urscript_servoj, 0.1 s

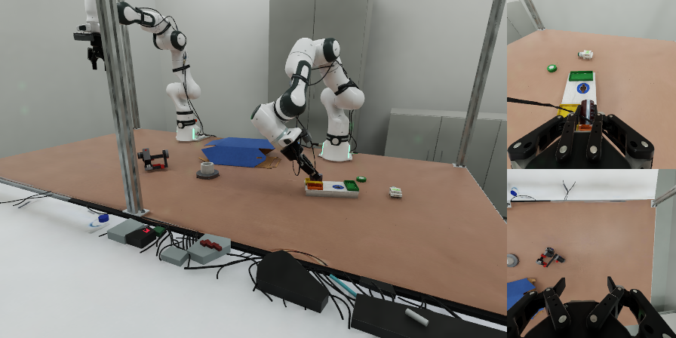R joints 1 3 -6 -85 -3 90 -3, 575 -584 480, 4 -7 -100, -3 -100 7, 89. L joints -31 35 18 -104 29 109 -138, 552 548 85, -23 66 -71, 94 33 0, 31. Camera 1665 804 487, -85 -41 -32, -43 90 0
servoj([0.0128, 0.0549, -0.0985, -1.4852, -0.0554, 1.5663, -0.0467]) # right
rq_move(0) # right
servoj([-0.5415, 0.6129, 0.3222, -1.8230, 0.5002, 1.9108, -2.4167]) # left
rq_move(166) # left

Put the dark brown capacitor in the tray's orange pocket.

servoj([-0.5451, 0.6258, 0.3225, -1.8280, 0.5102, 1.9265, -2.4267]) # left
rq_move(255) # left
